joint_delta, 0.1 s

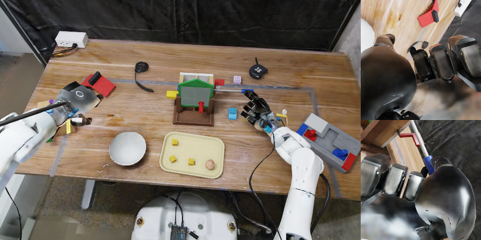R joints -55 0 19 -103 48 -50 -12, 633 -210 136, 80 52 29, -34 1 94, 13, tips 7 -146 239, 6 -168 240, 13 -139 144, 30 -147 140, 45 -146 122. L joints 81 45 -31 -140 51 -22 -52, 453 317 239, 29 21 -93, 95 -19 26, 35, tips -41 136 239, -41 180 239, -17 145 149, 0 151 138, 18 158 128. Camera 38 19 900, 52 2 -86, 4 -100 0

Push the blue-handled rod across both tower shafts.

R498507491497496504496487t500500500i500500500l500500500 L500500500500500500500502t500500500i500499500l500500500
